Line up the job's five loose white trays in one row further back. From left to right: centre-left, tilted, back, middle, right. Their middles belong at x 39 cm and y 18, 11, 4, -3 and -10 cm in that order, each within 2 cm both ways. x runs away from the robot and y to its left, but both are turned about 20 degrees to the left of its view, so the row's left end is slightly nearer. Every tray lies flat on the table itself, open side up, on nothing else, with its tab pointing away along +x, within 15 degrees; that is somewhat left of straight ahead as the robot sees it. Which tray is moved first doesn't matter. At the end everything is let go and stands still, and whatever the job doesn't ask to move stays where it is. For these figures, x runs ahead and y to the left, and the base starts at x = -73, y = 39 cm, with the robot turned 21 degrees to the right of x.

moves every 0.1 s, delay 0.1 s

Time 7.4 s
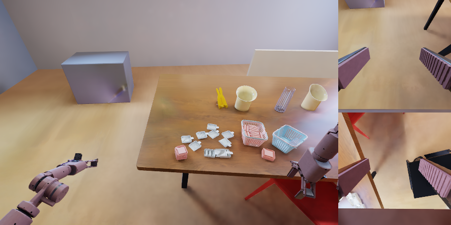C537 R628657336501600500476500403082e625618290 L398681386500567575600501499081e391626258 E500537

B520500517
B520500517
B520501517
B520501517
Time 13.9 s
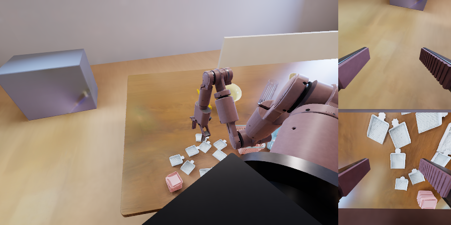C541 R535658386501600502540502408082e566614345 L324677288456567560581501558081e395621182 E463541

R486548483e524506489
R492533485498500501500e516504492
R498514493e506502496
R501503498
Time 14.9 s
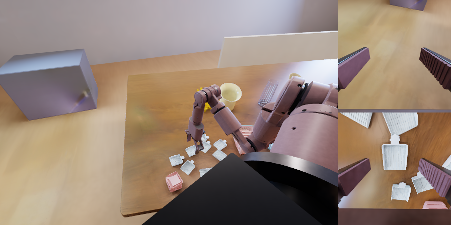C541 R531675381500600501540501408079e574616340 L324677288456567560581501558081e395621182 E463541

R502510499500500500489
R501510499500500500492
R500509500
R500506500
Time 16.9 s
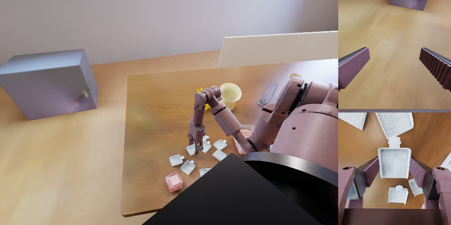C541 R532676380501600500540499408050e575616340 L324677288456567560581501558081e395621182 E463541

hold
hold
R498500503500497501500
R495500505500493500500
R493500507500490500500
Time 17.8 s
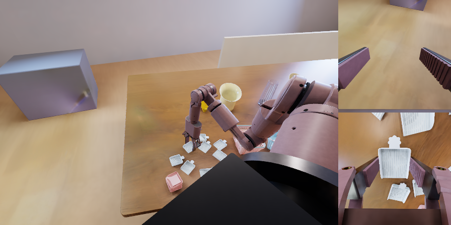C541 R527676384501600500559500419051e573614345 L324677288456567560581501558081e395621182 E463541

R490500509500487500500
R491500509500487500500
R490500509500488500500
R490500509500488500500
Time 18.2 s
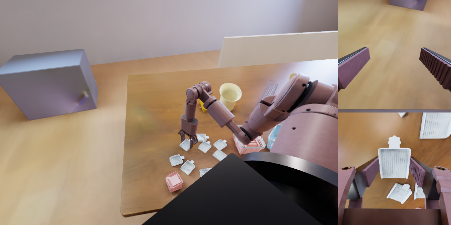C541 R523676388501600500574499432051e571611350 L324677288456567560581501558081e395621182 E463541

R490500509500488500500
R491500509500488500500
R490500508500488500500
R490500509500488500500
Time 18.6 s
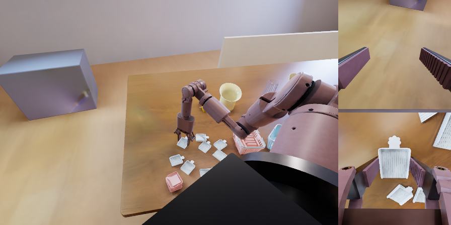C541 R519676392501600500585499448051e568607354 L324677288456567560581501558081e395621182 E463541

R490500509500487500500
R491500509501488500500
R491500509500488500500
R490501508500488500500
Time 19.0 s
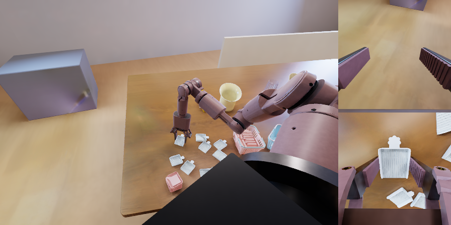C541 R515677396501600500594499465051e565604358 L324677288456567560581501558081e395621182 E463541

R490500508500488500500
R491500508500487500500
R490500509500488500500
R490501509500488500500
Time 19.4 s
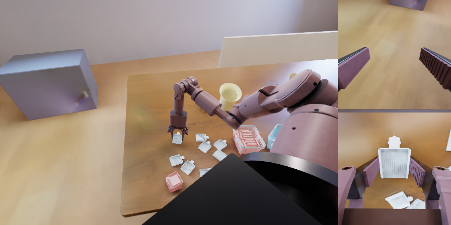C541 R511677399501600500599499485051e561601361 L324677288456567560581501558081e395621182 E463541

R490500509500488500500
R490500508500488500500
R490500508500488500500
R490500508500488500500
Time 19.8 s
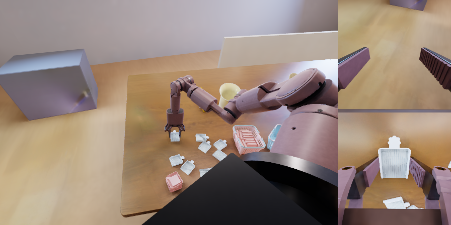C541 R507677404501600500600499504051e556597364 L324677288456567560581501558081e395621182 E463541

R490500509500488500500
R490501509500488500500
R490500508500487500500
R491503507500492500500
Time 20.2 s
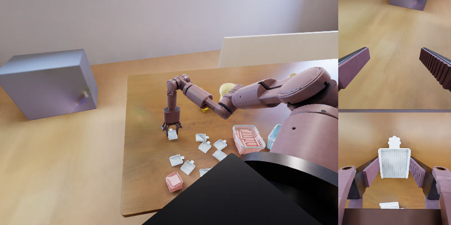C541 R503677408501600500597499523051e551592366 L324677288456567560581501558081e395621182 E463541

R491506507500497500500
R495508503
R499510500
R500508500
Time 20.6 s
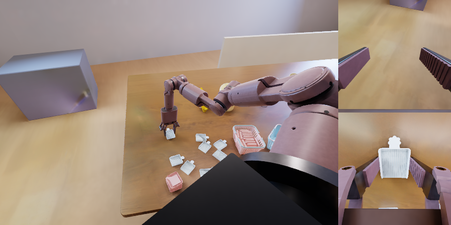C541 R499680410501600501596499528051e546589366 L324677288456567560581501558081e395621182 E463541

R500505500
R500504500
R500502500500500500514
R500501499500500500510
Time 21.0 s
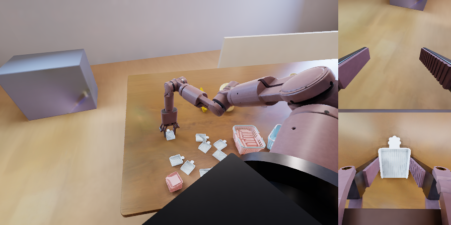C541 R499682410501600501596499528052e545589366 L324677288456567560581501558081e395621182 E463541

R500500500500500500507
R500499500
R500493500
R500489500
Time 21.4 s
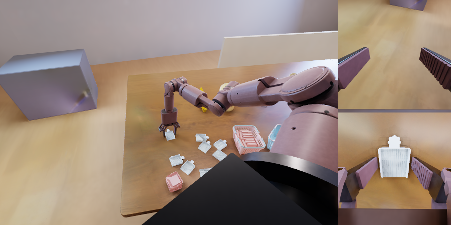C541 R499681410501600500596499529060e545589366 L324677288456567560581501558081e395621182 E463541

R500489500500503500505
R502490500500507500505
R504490499500512500500
R507490497500516500500
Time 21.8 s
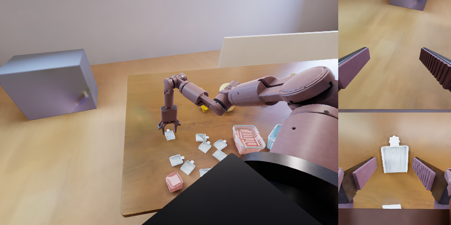C541 R499676410501600500598499521064e547589366 L324677288456567560581501558081e395621182 E463541

R504495498500509500500
hold
hold
hold
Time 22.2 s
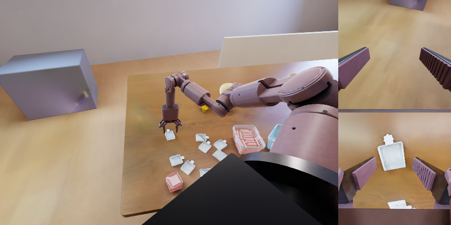C541 R501674409501600500600499509064e549591366 L324677288456567560581501558081e395621182 E463541

hold
R501500499500501501500e503503499
R503502494499504502500e507509496
R506505487498508502500e510515492
R510506483497512503500e515521488
R517507481496515503500e520524485
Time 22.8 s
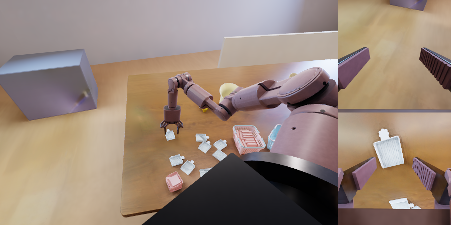C541 R503675406498600498600502500064e553595364 L324677288456567560581501558081e395621182 E463541

R526506480496517502500e524526482
R533504481497519502500e528528478
R541502484499521501500e531527475
R548500485500522499500e533524475
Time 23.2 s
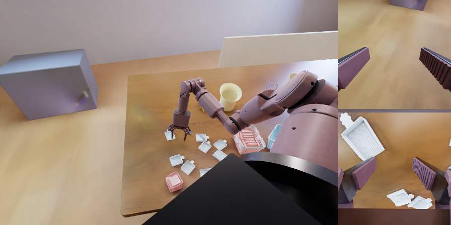C541 R514677397493600495596505473064e563606356 L324677288456567560581501558081e395621182 E463541

R553500485501522497500e534520474
R554499486502520496500e532516475
R552497487502518496500e529512477
R547496489502515495500e525509481
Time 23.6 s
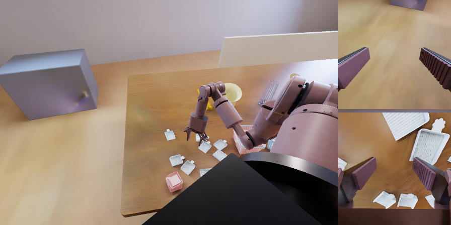C541 R536676391496600498583502444064e576614345 L324677288456567560581501558081e395621182 E463541

R536497492502511496500e519506485
R521498495502506498500e512503490
R509499498e505501496
R503500499
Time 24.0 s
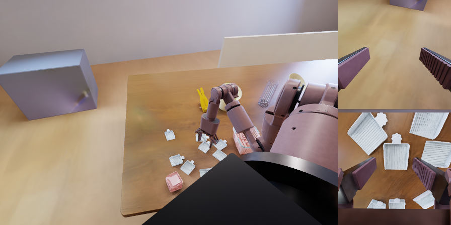C541 R548675388500600500574500433064e583616339 L324677288456567560581501558081e395621182 E463541

hold
hold
hold
hold
hold
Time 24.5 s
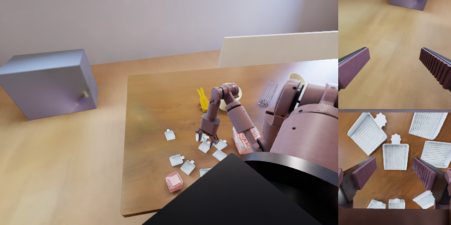C541 R549675388500600501574500433064e583616339 L324677288456567560581501558081e395621182 E463541

R501503499
R502506499
R502509499499501500500
R502510499
R501509499
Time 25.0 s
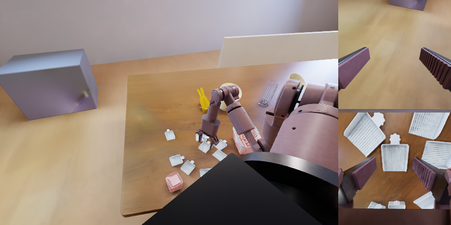C541 R549678387500600501573501432064e583617338 L324677288456567560581501558081e395621182 E463541

R500509499
R500506499
R500504499
R500505500
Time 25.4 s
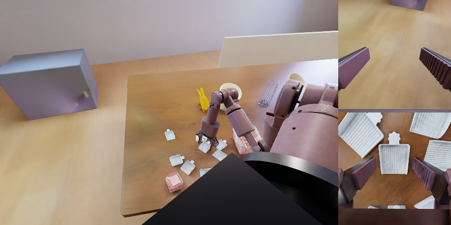C541 R549681387500600500573500432064e584617337 L324677288456567560581501558081e395621182 E463541

R501504500500500500494
R500502500500500500494
R500501500500500500488
R500500499500500500488
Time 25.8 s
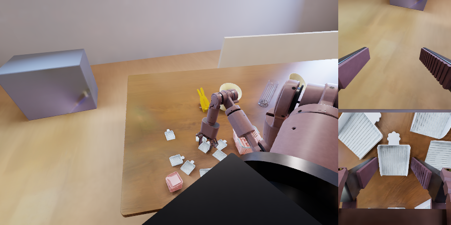C541 R549682387500600500573500432058e584617336 L324677288456567560581501558081e395621182 E463541

R500500500500500500488
R500501500500500500488
R500498500500500500494
R500495500500500500494
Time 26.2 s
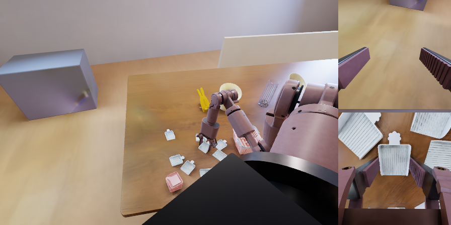C541 R549682387500600500573500432051e584617336 L324677288456567560581501558081e395621182 E463541

R500491500501500500494
R500488500500500500504
R500488501
R500488501
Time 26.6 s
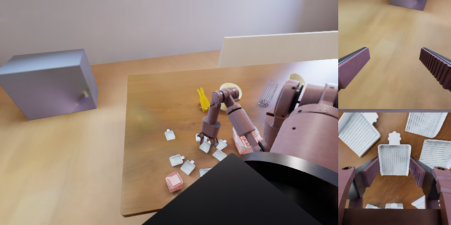C541 R550679386501600499573499432051e584617337 L324677288456567560581501558081e395621182 E463541

R500493501
hold
hold
hold
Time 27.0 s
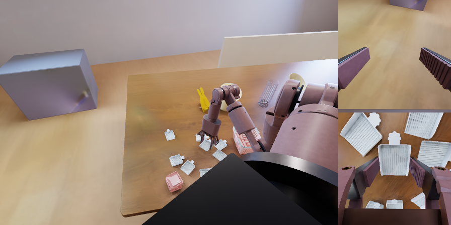C541 R550676386501600499573499432051e584617339 L324677288456567560581501558081e395621182 E463541

hold
R497500502501498500500
R495500504501495500500
R492500506500493500500
R490500508500492500500
R490500508500491500500
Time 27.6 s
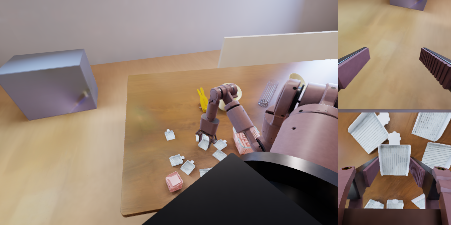C541 R547676388500600500579500438051e583616341 L324677288456567560581501558081e395621182 E463541

R490500508500491500500
R490500508500491500500
R490500508500491500500
R490500508500491500500
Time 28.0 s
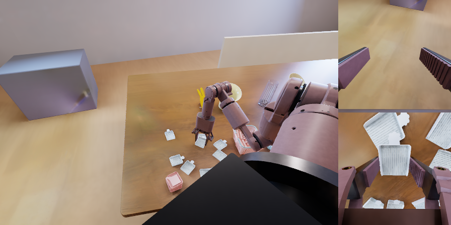C541 R543676392501600500586500450051e581614345 L324677288456567560581501558081e395621182 E463541

R490500508500491500500
R490500508500491500500
R490500508500491500500
R490500508500491500500
